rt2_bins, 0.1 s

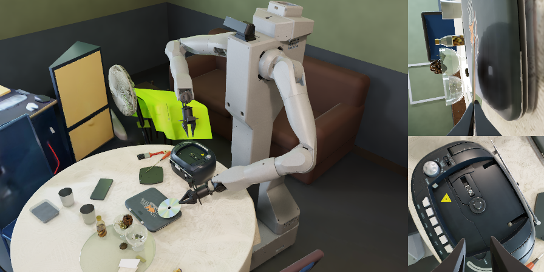R 360 -106 224, 17 49 -86, 95 -32 1, 25. L 596 181 73, 93 -22 -28, -28 6 -96, 1. Camera 1220 1334 1364, -46 -69 -56, -83 55 0

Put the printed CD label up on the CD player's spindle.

0 128 128 128 128 128 128 187 127 127 138 114 137 128 255
